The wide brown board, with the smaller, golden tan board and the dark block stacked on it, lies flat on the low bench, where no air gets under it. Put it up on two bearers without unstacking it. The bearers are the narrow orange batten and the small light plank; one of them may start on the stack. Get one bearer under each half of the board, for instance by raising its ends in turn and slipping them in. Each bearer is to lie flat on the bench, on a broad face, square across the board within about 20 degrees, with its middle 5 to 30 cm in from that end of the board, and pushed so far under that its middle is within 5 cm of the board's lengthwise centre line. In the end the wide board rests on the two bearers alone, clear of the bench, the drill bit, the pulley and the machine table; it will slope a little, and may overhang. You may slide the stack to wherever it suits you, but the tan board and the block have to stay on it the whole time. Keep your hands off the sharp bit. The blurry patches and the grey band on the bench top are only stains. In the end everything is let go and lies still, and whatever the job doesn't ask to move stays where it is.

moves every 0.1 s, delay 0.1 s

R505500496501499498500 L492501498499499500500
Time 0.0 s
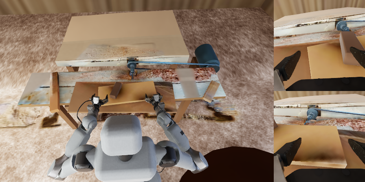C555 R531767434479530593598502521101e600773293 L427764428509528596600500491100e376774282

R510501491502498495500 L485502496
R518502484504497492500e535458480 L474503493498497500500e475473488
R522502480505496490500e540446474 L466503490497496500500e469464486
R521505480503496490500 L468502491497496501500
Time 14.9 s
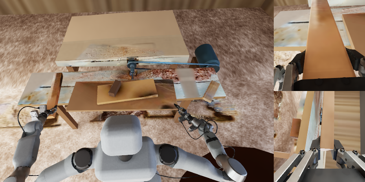C555 R578775409441512580488401505021e623719271 L327772401491555583599500510070e357717252

R499473505504501501490 L506496478500505500490
R499472505505500501490 L510495471500508500490
R498469506505500501490e500494498 L510495463500509499490
R499473506505500501490e501493500 L505496475500506499490
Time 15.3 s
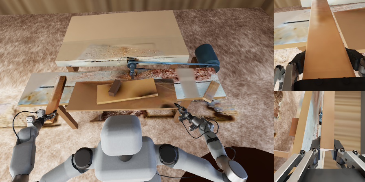C555 R578772409442513580486401505021e622719268 L331770391500555583600501500070e362717243

R499474506504500501490 L506496476500506499490
R499472506505500501490 L508496470500508500490
R498470505505500500490 L508497463500509500490
R498473504505501501490 L504498474500506499490
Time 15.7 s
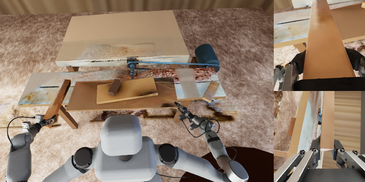C555 R577769409442513580485401505021e622717268 L335768380510555583599501488070e367716236

R498473505504501501490 L505497474500506499490
R498472505504500501490e500493498 L508496469500508499490
R497468505505500500490e500492499 L509496463500509499490
R498472505505500501490 L503498474500505500490
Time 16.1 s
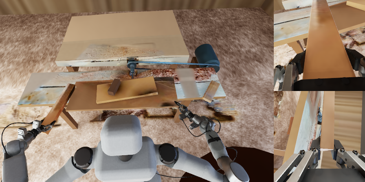C555 R577765409442515580483402506021e621717266 L339767368520555581597501475070e371713231

R498473505505500501490 L505498474500506499490
R497472505504500501490 L509496468500509499490
R497469504504500501490 L510496463500509499490e512500489
R497472504505500501490 L503498475499504499490e508503492
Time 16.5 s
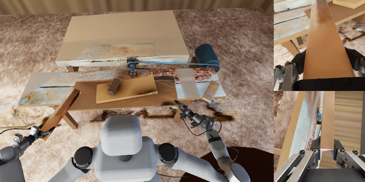C555 R577762409442515580482402506021e621715265 L343765356530555578593501464070e375712227

R497472504505500501490 L508497478500507499490
R497470504505500501490e499493498 L516496473501512499490
R496470504505500501490e500492499 L514498474500511499490
R496468504505500500490 L515500478499512499490
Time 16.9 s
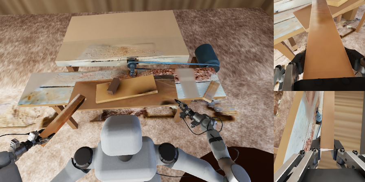C555 R576758409443516580480402505021e620714263 L348764346540555573587501451070e377712225

R496466505504500500490 L523499480500516498490
R495464504505500500490 L531500482500519498490
R495465503505500500490 L530502484499518499490e490486510
R494466503505499500490 L530507487499517499490e490484510
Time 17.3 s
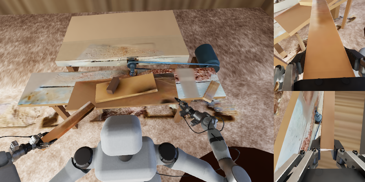C555 R575753410443518580478403506021e620713262 L357764338557555561573502431070e375711227

R494466504505499500490 L531510489499515498490
R495468503504500500490e499495498 L530519494499512497490
R495469502504500501490e499495497 L528525498499508497490e492495508
R496474503504500501490 L518519500499504498490e495494506
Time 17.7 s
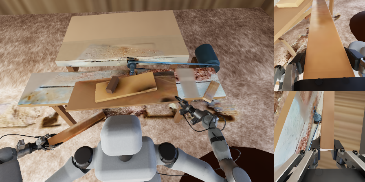C555 R574747410444519580475403505021e619712261 L368770335568556549557502418070e372708230

R496476503505500501490 L516519501
R496477503505499501490 L516522504
R496477503504499501490 L518522504
R497478503504500502490 L513513503
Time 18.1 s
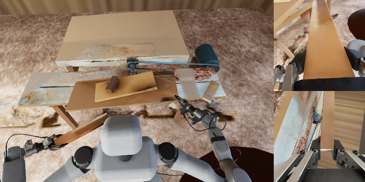C555 R574745410444519580475403505021e619712260 L374778337569556547555502417070e370707232

R497479503504500502490 L511510503
R497480502504500502490 L510510503
R497480502505500501490 L511510503
R497480502505499501490 L509508502
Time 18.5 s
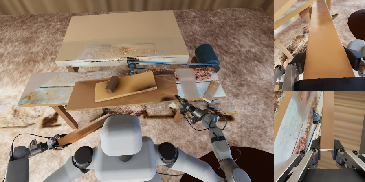C555 R574744410444519580474403506021e619712260 L377783338569556546555502416070e370708233

R497480503504499502490 L508506502
R497480503504499502490 L506505501
R498481503504500502490 L507505502
R498481503505500502490 L507505502
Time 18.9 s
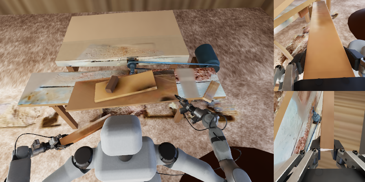C555 R573743410444520580474404505021e619712260 L379786339569556546555502416070e369708233

R497481503505500502490 L508505502
R497481503505500502490 L506503501
R497481503504500502490 L504501500
R497481503504500502490 L502500499
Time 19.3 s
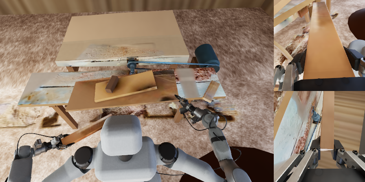C555 R573743410444519580474404505021e619712260 L381787340569556546555501416070e369708234

R497481503504500502490 L502500499
R497481502505499502490
R497481502505499502490
R497481502504499502490
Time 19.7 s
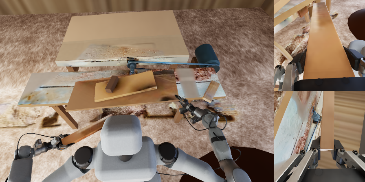C555 R573743410444519580474404505021e619712260 L381787340569555546555501416070e369708234

R498482503504500502490
R498482503504500502490
R497482503504500502490
R497482503504500502490
R497482503504500502490
R497482502505499502490
R497482502505499501490
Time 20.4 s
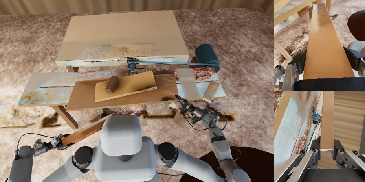C555 R573743410444520580474404505021e619712260 L381787340570555546555500417070e369708234

R498482502504500502490
R498482503504500502490
R497482503504500502490
R497482503504500502490
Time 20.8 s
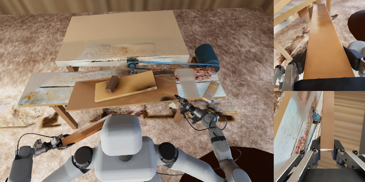C555 R573743410444519580474404505021e619712260 L381787340570555546555500417070e369708234

R497482503504499502490
R497482502504499501490
R498481502505500501490
R498482503505500502490
R497482503504499502490
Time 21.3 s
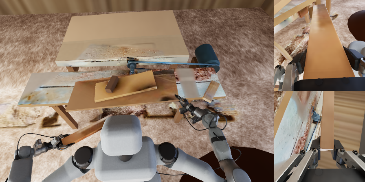C555 R573743410444520580474404505021e619712260 L381787340570555546555500417070e369708234

R498482503504499502490
R498482503504500502490
R498482503504500502490
R497482503504500502490
